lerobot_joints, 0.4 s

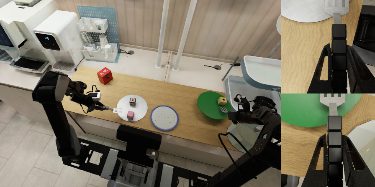R joints -20 115 -73 27 13 -31, 390 -431 167, 46 10 -88, 21 -98 -1, 16. L joints 16 117 -48 26 -44 91, 273 294 132, 18 -66 -73, -96 -26 -1, 16. Camera -95 -41 904, 56 15 -82, 26 -97 0
{"right_j1.pos": -19.7, "right_j2.pos": 115.0, "right_j3.pos": -72.8, "right_j4.pos": 26.7, "right_j5.pos": 12.8, "right_j6.pos": -30.7, "right_grip.pos": 18, "left_j1.pos": 16.2, "left_j2.pos": 116.6, "left_j3.pos": -47.8, "left_j4.pos": 25.8, "left_j5.pos": -44.4, "left_j6.pos": 91.4, "left_grip.pos": 17}

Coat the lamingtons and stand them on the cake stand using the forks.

{"right_j1.pos": -19.7, "right_j2.pos": 115.1, "right_j3.pos": -72.5, "right_j4.pos": 26.6, "right_j5.pos": 12.5, "right_j6.pos": -30.8, "right_grip.pos": 0, "left_j1.pos": 16.2, "left_j2.pos": 116.6, "left_j3.pos": -47.8, "left_j4.pos": 25.7, "left_j5.pos": -44.4, "left_j6.pos": 91.4, "left_grip.pos": 0}
